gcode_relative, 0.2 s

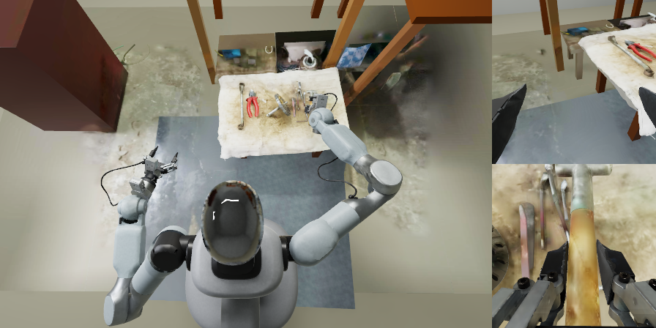R 712 -359 96, 67 -8 -73, -12 -99 1, 24. L 418 327 216, 92 -27 -28, -28 -96 -2, 92. Camera -17 -34 1269, 33 1 -94, 1 -100 -1

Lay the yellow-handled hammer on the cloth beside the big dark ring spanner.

T1 G91 G1 X3.0 Y22.8 Z19.1 A0.2 B-0.4 C0.9 S0.1
